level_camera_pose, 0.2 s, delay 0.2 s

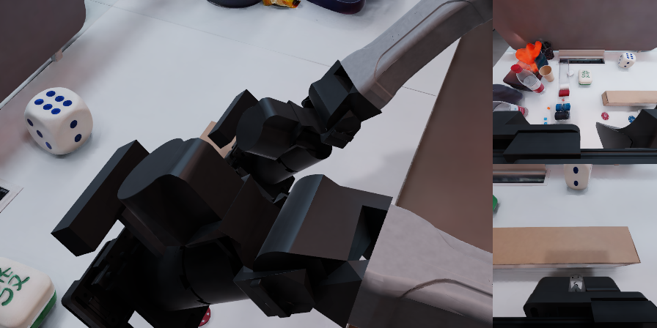R 8 763 639, -59 76 26, 42 1 91, 0. L -95 526 304, -68 67 29, 39 0 92, 74. Camera 779, 0 73 69, 100 0 0
R502691410441576526542501591000 L476631326432567529539500592074

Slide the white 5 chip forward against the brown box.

R500691412443578527542499591000
